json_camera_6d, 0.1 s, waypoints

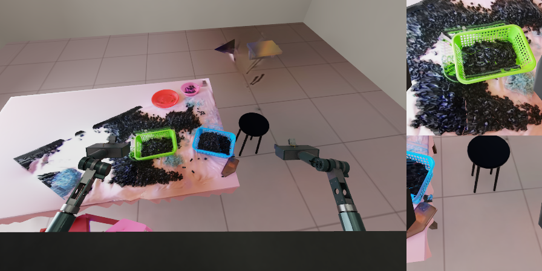R 414 56 894, 0 -17 99, 100 -3 0, 80. L -417 43 886, -2 -19 98, 100 1 3, 80. Base. Camera 1160, 0 -59 -80
{"right": {"position": [0.414, 0.056, 0.894], "rotation": [-0.028, -0.986, -0.167, 1.000, -0.027, -0.004], "gripper": 0.080}, "left": {"position": [-0.417, 0.043, 0.886], "rotation": [0.013, -0.981, -0.192, 1.000, 0.008, 0.026], "gripper": 0.080}, "base": [0.000, 0.000, 0.000]}

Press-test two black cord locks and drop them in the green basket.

{"right": {"position": [0.413, 0.056, 0.894], "rotation": [-0.027, -0.986, -0.167, 1.000, -0.027, -0.003], "gripper": 0.080}, "left": {"position": [-0.418, 0.043, 0.887], "rotation": [0.013, -0.981, -0.194, 1.000, 0.008, 0.027], "gripper": 0.080}, "base": [0.015, 0.000, -0.010]}
